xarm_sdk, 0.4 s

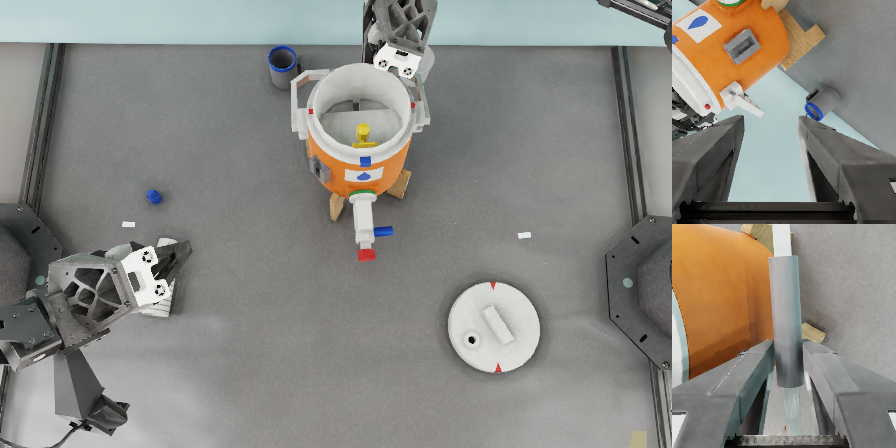R 249 -41 149, -33 36 -87, 94 4 -34, 13. L -10 155 224, 51 -62 -60, 3 71 -70, 28. Camera -145 -12 810, 28 1 -96, 2 -100 0
right.set_servo_cartesian([248.7, -41.4, 148.7, -158.8, -20.5, 84.6])
right.set_gripper_position(172)
left.set_servo_cartesian([-10.4, 155.5, 224.0, -130.6, 22.6, -158.6])
left.set_gripper_position(369)

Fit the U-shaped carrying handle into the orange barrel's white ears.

right.set_servo_cartesian([248.8, -42.0, 147.8, -158.8, -20.5, 84.7])
right.set_gripper_position(368)
left.set_gripper_position(360)
